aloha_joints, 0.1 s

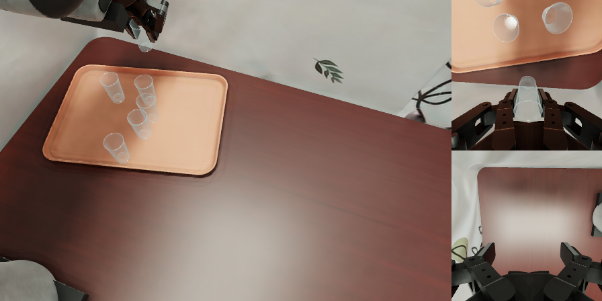R joints 0 -41 0 -153 0 112 44, 328 -309 316, 0 0 -100, -100 -1 0, 85. L joints -11 6 12 -157 -5 180 136, 467 329 93, 29 3 -96, -8 100 0, 28. Camera 89 29 494, 45 18 -88, 35 -94 -1
[-0.191, 0.110, 0.207, -2.732, -0.091, 3.134, 2.372, 0.33, 0.003, -0.721, 0.004, -2.679, 0.005, 1.958, 0.773, 1.00]

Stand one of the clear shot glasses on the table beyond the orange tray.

[-0.113, 0.182, 0.115, -2.700, -0.149, 3.175, 2.417, 0.33, 0.003, -0.721, 0.004, -2.679, 0.005, 1.958, 0.773, 1.00]
